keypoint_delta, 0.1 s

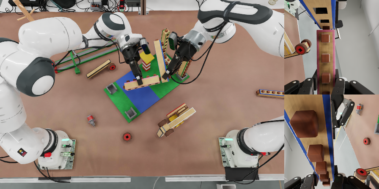R 97 681 338, -62 30 -73, 21 95 21, 32. L -13 707 323, 31 15 -94, -19 -96 -21, 32. Camera 1036, -1 94 35, 100 1 0

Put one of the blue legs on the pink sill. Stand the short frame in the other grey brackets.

R495502500507530507493469493 L500500500506531507494469493
